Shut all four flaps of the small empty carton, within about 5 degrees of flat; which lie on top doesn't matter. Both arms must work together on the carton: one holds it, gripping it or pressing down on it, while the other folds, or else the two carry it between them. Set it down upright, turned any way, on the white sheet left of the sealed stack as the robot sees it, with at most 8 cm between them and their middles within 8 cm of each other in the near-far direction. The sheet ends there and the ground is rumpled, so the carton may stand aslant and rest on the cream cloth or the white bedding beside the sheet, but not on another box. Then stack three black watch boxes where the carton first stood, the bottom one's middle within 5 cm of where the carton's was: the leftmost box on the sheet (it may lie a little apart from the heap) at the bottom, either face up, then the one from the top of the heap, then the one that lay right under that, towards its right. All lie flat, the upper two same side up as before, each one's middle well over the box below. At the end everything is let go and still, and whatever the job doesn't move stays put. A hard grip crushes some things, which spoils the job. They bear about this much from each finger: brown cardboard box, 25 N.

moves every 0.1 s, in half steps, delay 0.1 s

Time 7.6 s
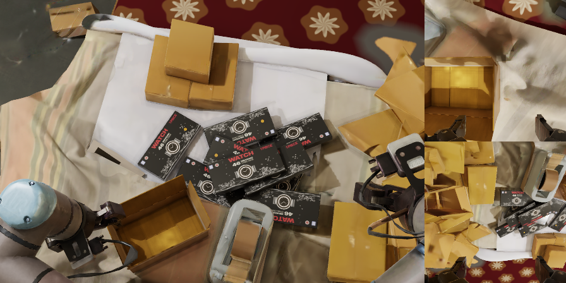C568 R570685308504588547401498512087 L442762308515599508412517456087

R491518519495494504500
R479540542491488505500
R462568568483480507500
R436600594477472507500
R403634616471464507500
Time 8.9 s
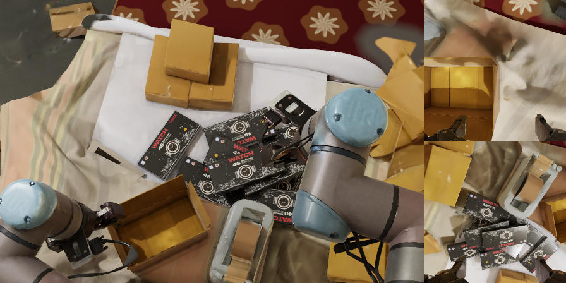C568 R534727337490598516403494477087 L442762308515599508412517456087

R314664511477466486500
R310666493479466485500
R308668479480466483500
R326654470483470484500
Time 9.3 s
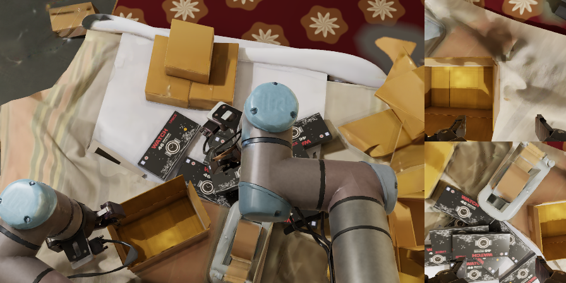C568 R511747338494600506407497464087 L442762308515599508412517456087

R364620469488476487500
R410580477491484490500
R447548484496490493500
R474526491497496497500
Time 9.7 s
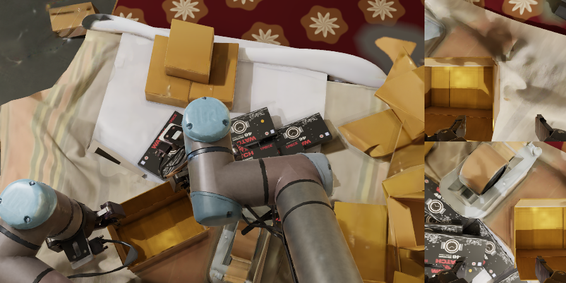C568 R496761335499600500410499456087 L442762308515599508412517456087

R488512495
R495506497
R498502499
hold
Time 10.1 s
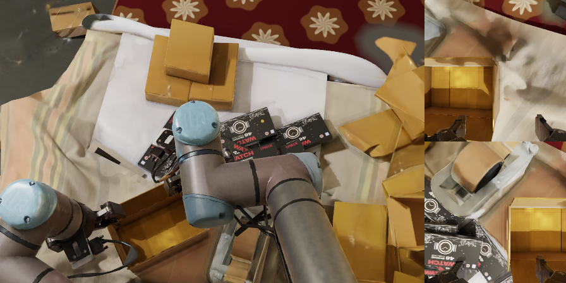C568 R494762334500600500411500455087 L442762308515599508412517456087

hold
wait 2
R500504500500500500460 L502504493500500500460
R501506502500500500460 L505508488500500500460
R501510502500500500460 L508512483500500500460
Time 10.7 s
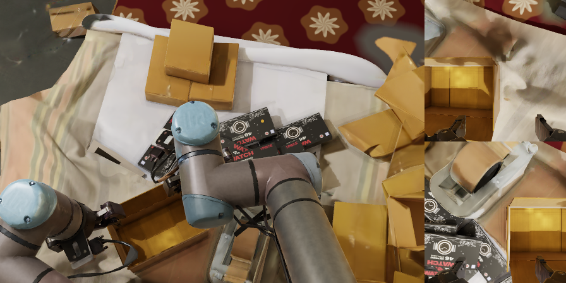C568 R494762334500600500411500455087 L442762307515598508412517456087

R501512502 L508514479
R500514500500500500460 L508514477500500500460
R500514500500500500460 L510514476500500500460
R502514499500500500460 L510514476500500500460
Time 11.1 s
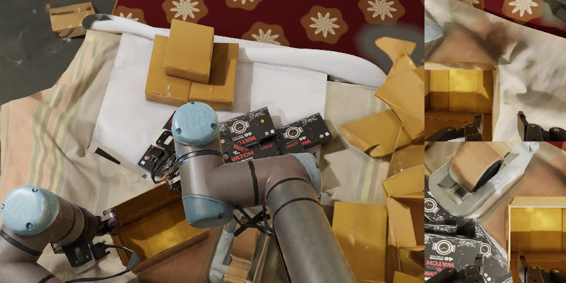C568 R494764334500600500411500455047 L443764305515598508412517456047

R502514499500500500460 L510516476500500500460
R502514499500500500463 L510516476500500500467
R502514501500500500476 L509516474500500500482
R501522502500500500490 L510524476500500500492
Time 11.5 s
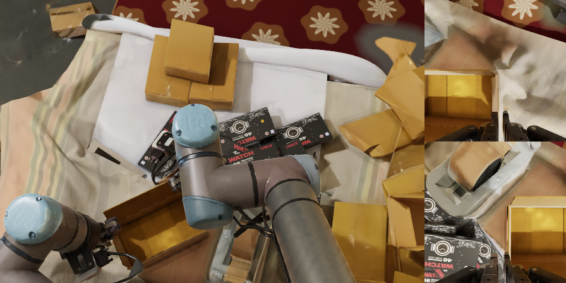C568 R494765334500600500411500455007 L444765302516598508412517456007

R500530500500500500493 L510530478500500500493
R500528500 L508528483
R493530496499500502500 L514530490
R486530494 L518532497499500502500
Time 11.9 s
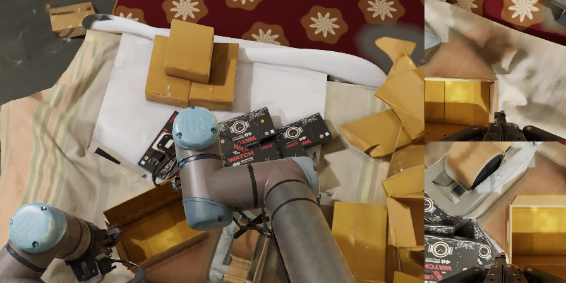C568 R494769334500600500411500455000 L446768300516598508412518456000

R485526492497500505500 L516526499
R478520488496500507500 L524522505495500506500
R470516484495500510500 L528516510496500507500
R465512481495500512500 L534514515495500510500
